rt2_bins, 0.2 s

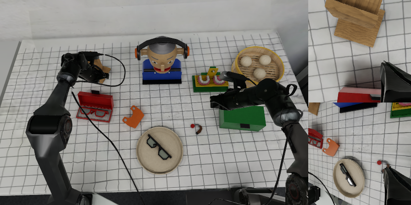R 316 -206 180, 25 46 -85, 6 -89 -46, 0. L 505 262 88, 28 -5 -96, -14 -99 2, 0. Camera 4 3 857, 44 1 -90, -3 -100 -3

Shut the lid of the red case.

0 128 128 128 128 128 128 255 127 129 123 129 128 127 255
